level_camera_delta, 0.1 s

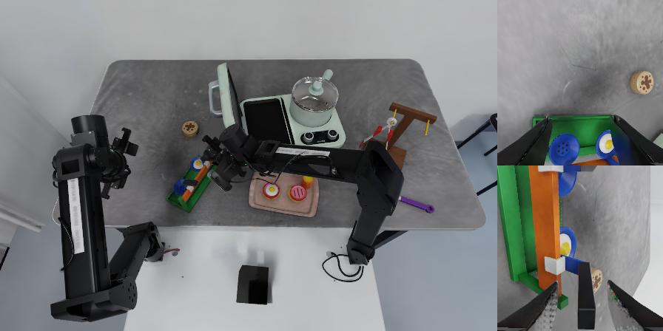R -124 718 427, -67 66 35, -58 -75 30, 39. L -328 639 364, -9 87 49, 33 -44 84, 46. Camera 860, -1 87 49, 100 1 0

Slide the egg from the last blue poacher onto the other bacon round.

R499499501500501501461 L500500500500500500501
